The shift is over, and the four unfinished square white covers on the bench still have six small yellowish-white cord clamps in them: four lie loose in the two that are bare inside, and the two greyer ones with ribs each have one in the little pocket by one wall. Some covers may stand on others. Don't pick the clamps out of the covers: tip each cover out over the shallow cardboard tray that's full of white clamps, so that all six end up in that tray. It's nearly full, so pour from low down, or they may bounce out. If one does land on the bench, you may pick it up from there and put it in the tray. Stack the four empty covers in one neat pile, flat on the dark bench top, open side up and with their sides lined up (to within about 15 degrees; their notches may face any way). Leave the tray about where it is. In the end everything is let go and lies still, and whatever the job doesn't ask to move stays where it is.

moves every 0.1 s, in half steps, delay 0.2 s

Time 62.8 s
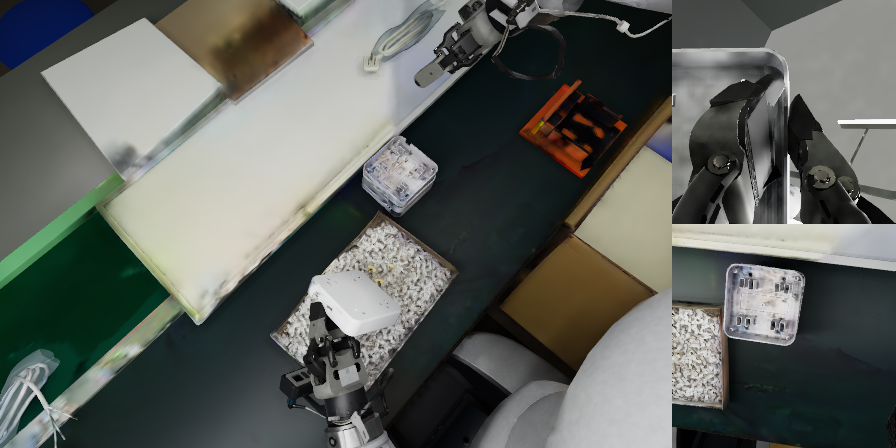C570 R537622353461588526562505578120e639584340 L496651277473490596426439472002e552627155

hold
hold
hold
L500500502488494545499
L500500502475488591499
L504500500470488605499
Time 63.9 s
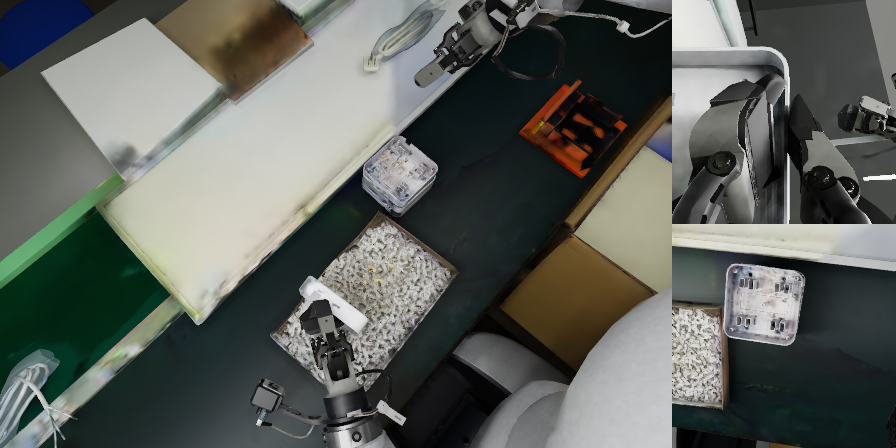C570 R537622353461588526562505578120e639584340 L497652278474487596515402491002e553627156

L513502519480502577499
L536504542483518549499
L541502554488526531499
L543502554489528525499e444522503
L545504555489530525499e438522505
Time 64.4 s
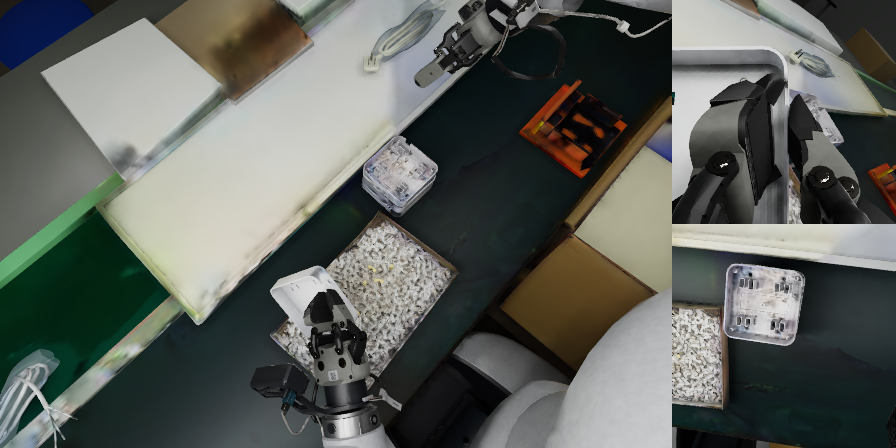C570 R537622353461588526562505578120e639584340 L501654283485490598573432504002e555629162

L547504555489530525499
L545504555489530525499
L545504555489530525499
L543504552491528526499
L545504553491528526499
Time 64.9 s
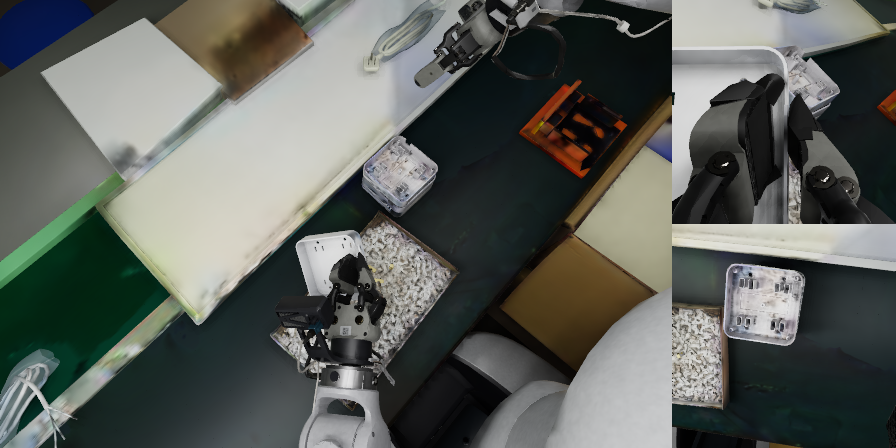C570 R537622353461588526562505578120e639584340 L512656296512502599586450490002e542634166

L545506553489530525499e436514539
L545504555489530525499e434512544
L543506554489530527499
L545506555489528525499
L545506555491528526499
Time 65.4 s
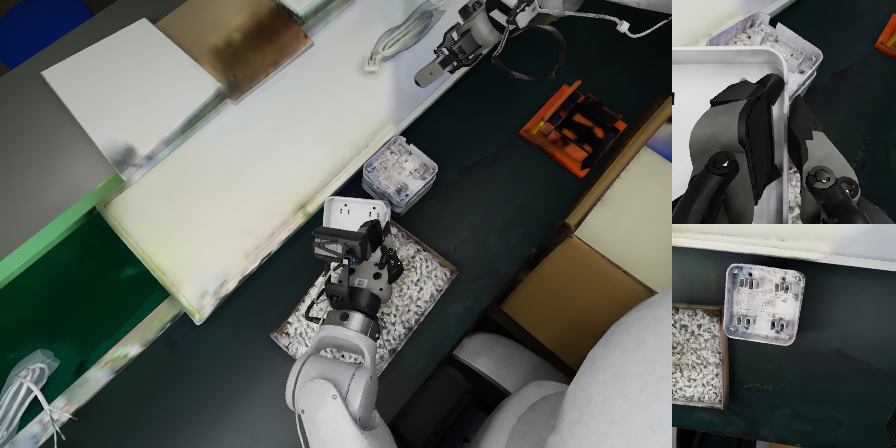C570 R537622353461588526562505578120e639584340 L523659308535517592590468472002e529638176

L545506555491530526499
L543508554489530525499e444490577
L543508554489528525499e444484581
L543512552489530527499
L543514552489530525499
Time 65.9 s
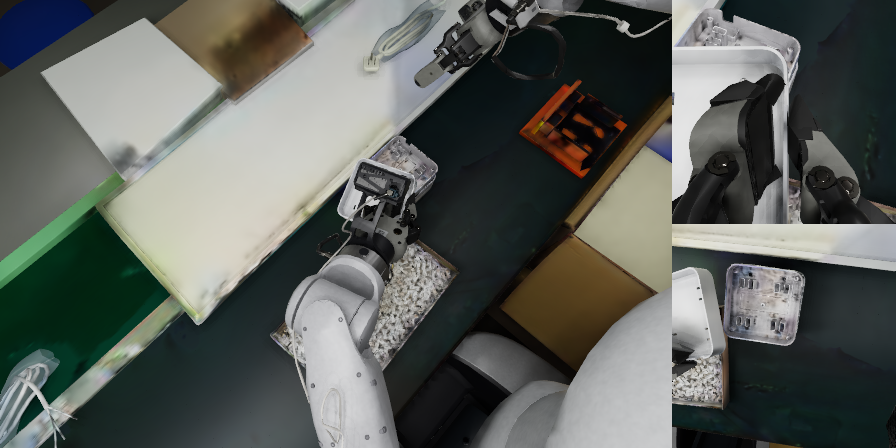C570 R537622353461588526562505578120e639584340 L534662321551537578586484452002e518637194

L539514550491526524499
L534516542491522522499e468466574
L526516531493518518499e467466560
L515520519495514514499
L509522511496510508499
